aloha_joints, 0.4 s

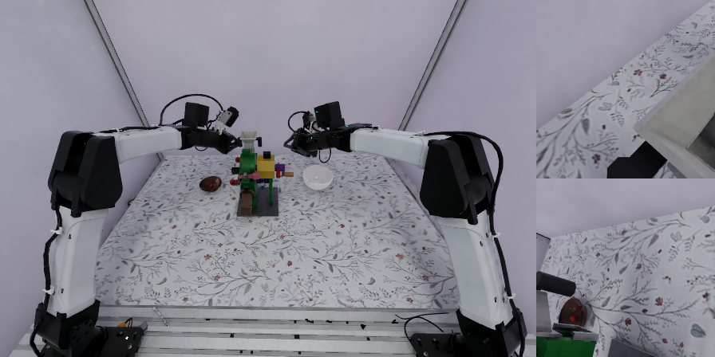R joints 27 129 113 -15 -17 36, 547 -58 196, 57 64 -51, 25 -73 -64, 37. L joints -19 129 109 -11 23 14, 581 139 193, 61 -61 -50, -70 -71 1, 15. Camera -74 2 598, 74 3 -67, 2 -100 -2
[-0.326, 2.252, 1.895, -0.198, 0.402, 0.238, 0.15, 0.480, 2.259, 1.969, -0.255, -0.303, 0.632, 0.40]

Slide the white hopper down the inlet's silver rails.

[-0.328, 2.261, 1.859, -0.161, 0.397, 0.252, 0.00, 0.480, 2.259, 1.969, -0.255, -0.303, 0.632, 0.40]
